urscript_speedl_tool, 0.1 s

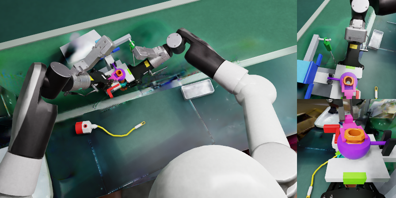R -99 881 369, -81 37 -46, -49 0 87, 26. L -141 773 336, 42 83 38, 66 1 -75, 12. Camera 1059, 0 95 32, 100 0 0

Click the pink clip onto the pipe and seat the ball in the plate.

speedl(in_tool([0.000, 0.000, 0.000, 0.00, 0.00, 0.00]), a=5) # right
rq_move(255) # right
speedl(in_tool([0.021, -0.004, 0.015, 0.00, 0.00, 0.00]), a=5) # left
rq_move(255) # left
